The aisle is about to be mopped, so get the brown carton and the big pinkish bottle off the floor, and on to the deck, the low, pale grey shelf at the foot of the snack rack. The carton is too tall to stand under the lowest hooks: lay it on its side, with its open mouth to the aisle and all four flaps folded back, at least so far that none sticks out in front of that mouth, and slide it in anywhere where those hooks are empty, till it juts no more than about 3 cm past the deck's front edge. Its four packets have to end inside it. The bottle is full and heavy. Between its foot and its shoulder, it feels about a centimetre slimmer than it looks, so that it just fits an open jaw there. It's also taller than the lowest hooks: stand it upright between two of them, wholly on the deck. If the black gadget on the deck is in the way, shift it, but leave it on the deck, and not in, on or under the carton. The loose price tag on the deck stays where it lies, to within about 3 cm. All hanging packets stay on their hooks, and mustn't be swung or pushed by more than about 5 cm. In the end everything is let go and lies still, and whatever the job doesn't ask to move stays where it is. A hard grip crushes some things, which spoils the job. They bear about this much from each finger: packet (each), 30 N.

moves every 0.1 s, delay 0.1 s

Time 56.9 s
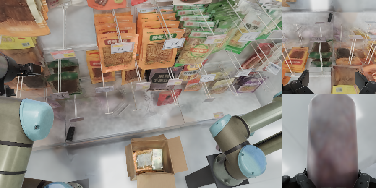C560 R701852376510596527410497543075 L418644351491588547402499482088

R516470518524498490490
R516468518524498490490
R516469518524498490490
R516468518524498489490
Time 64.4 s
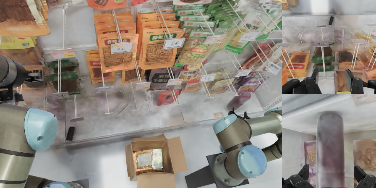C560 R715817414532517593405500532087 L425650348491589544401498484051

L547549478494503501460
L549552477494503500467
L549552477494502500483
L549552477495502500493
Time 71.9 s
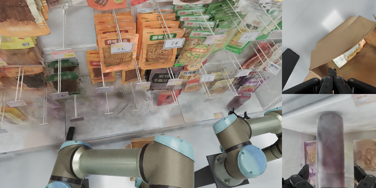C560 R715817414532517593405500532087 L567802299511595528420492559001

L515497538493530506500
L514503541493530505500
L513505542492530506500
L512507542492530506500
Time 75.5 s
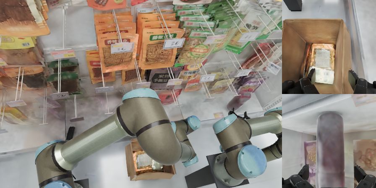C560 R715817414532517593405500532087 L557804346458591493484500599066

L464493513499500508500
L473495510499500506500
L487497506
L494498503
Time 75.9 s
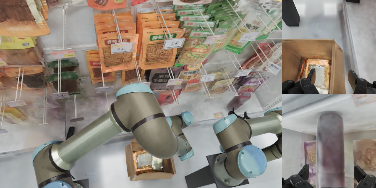C560 R715817414532517593405500532087 L546803349451587491483500599066

hold
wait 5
L500512500
L499525501
L499544501500501500500
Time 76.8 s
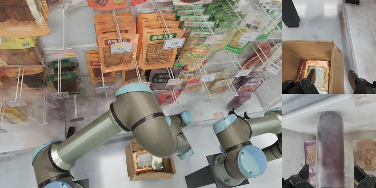C560 R715817414532517593405500532087 L546806350451587492484500599066

L498553501
L499553500
L499547499
L500534500
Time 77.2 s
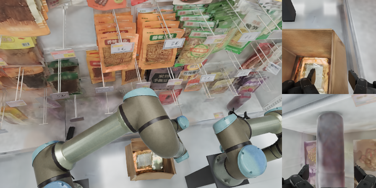C560 R715817414532517593405500532087 L546821350451587492484500599066

L499527499
L500514500
L499508499
hold
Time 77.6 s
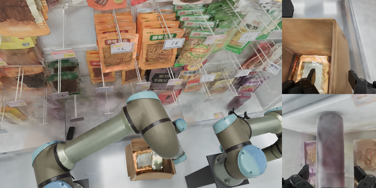C560 R715817414532517593405500532087 L546829350451587492484500599066

L499502499
L499502499
L499502499
hold
hold
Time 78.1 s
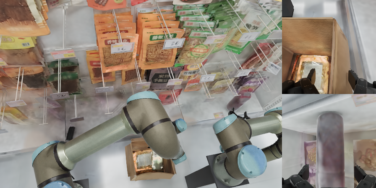C560 R715817414532517593405500532087 L545830350451587492484500599066

hold
hold
L500500500500501500460
L500500500500501500460
L500500500500501500460
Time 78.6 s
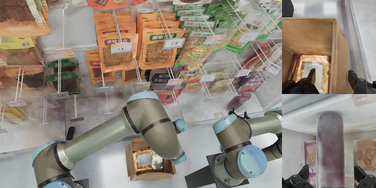C560 R715817414532517593405500532087 L546830350451587493485500599048

L499500500500500501460
L499500500500500501468
L500500500500500500475
L501500500500500500489
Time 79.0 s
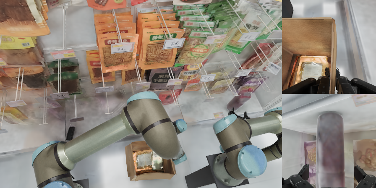C560 R715817414532517593405500532087 L545830350450586493485500599009

L500500500500500500492
L500499500500500500492
L500500500500500500492
hold
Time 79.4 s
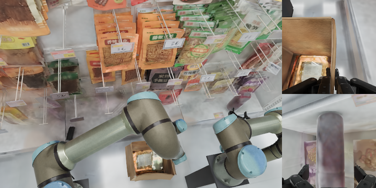C560 R715817414532517593405500532087 L546830350451587493485500599009

hold
hold
hold
L501490500
L500480500
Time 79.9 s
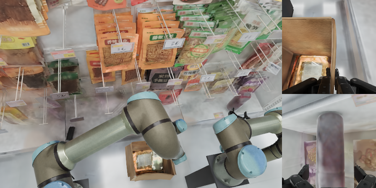C560 R715817414532517593405500532087 L545830350450586492485500599009

L498462498505499500492
L496452496509499501492
L492450492518498502492
L489454489523497502492
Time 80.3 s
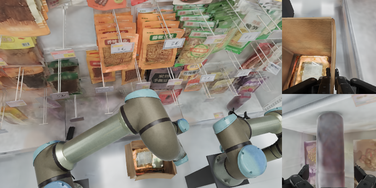C560 R715817414532517593405500532087 L544815348449586500484490598009

L486460486527497503492
L487460486527497503492
L487462486528497503492
L486462486528496502492
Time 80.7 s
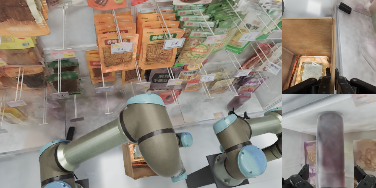C560 R715817414532517593405500532087 L539801343445579527481457588009

L486462486528496502492
L486462485527497503492
L486462485528497503492
L486462485528497503492
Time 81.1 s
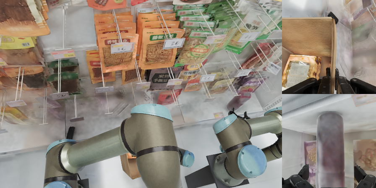C560 R715817414532517593405500532087 L534788338441564549480429568009

L488467488524497502492
L490471489520497502492
L493479493514498502492
L494484494512499501492
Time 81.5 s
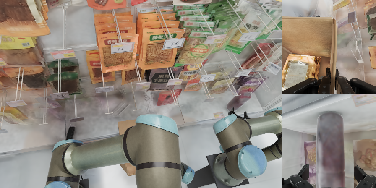C560 R715817414532517593405500532087 L530777333437547562481413546009

L498492498506500500492
L499496499
hold
hold
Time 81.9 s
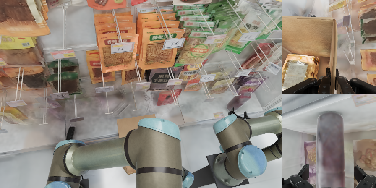C560 R715817414532517593405500532087 L529775333437543564481411541009

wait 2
L498504508503499501492
L497508517506499502492
L495515530510498502492
L493518537513498503492
L492520542514498503492
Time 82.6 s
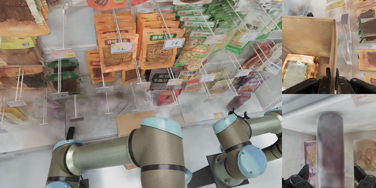C560 R715817414532517593405500532087 L528779342434535567482407531009

L491519542513498503492
L491518542510499502492
L491518543509499502492
L492518543508499502492
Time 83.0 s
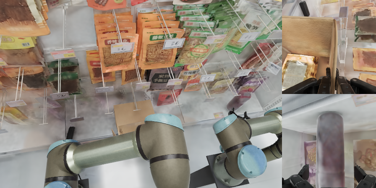C560 R715817414532517593405500532087 L524785357432523570485403517009

L492517543508499502492
L491518543508500502492
L491519543508500502492
L492519537507500501492
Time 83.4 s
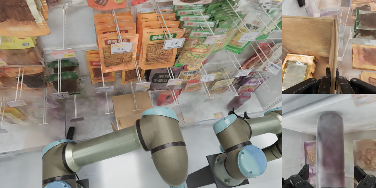C560 R715817414532517593405500532087 L522790371432515571487401509009

L494517532506500501492
L495514524505500501492
L496512522504500501492
L496509514503500501492
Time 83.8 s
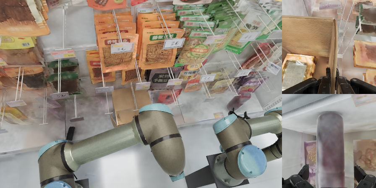C560 R715817414532517593405500532087 L519796383431508572489401501009

L497507511
L498504505
L499502503
hold
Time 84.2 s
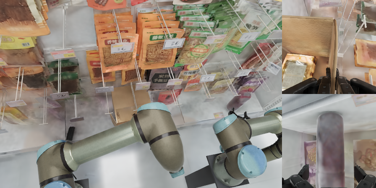C560 R715817414532517593405500532087 L519798385431507572489401499009

hold
L500501499501500500529
L500501499501500500529
L500501499500500500529
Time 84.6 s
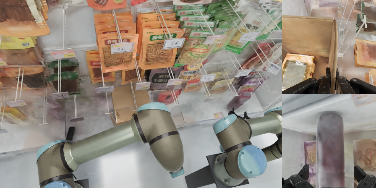C560 R715817414532517593405500532087 L519798385431506572489401498020

L501500499500500500517
L504500494
L507499490
L515500477
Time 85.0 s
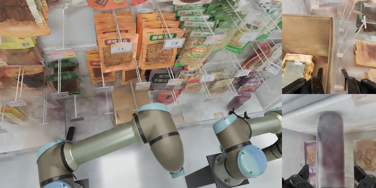C560 R715817414532517593405500532087 L520798384431506573489401498038

L520501467
L528501456
L530501453
L526500459
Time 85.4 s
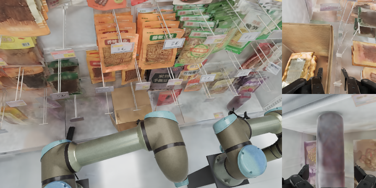C560 R715817414532517593405500532087 L529798370431506573489401498038

L520500468
L509501484
L504501493
hold
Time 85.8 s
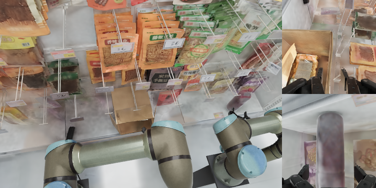C560 R715817414532517593405500532087 L534798362431506573489401498038

hold
hold
hold
hold
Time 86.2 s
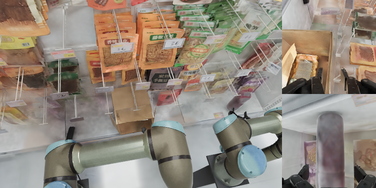C560 R715817414532517593405500532087 L534798362431506573489401498038

hold
hold
hold
hold
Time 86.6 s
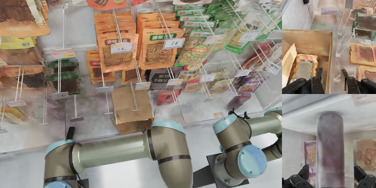C560 R715817414532517593405500532087 L534798362431506573489401498038

hold
hold
hold
hold
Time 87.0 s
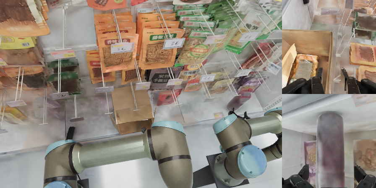C560 R715817414532517593405500532087 L534798362431506572489401498038

done
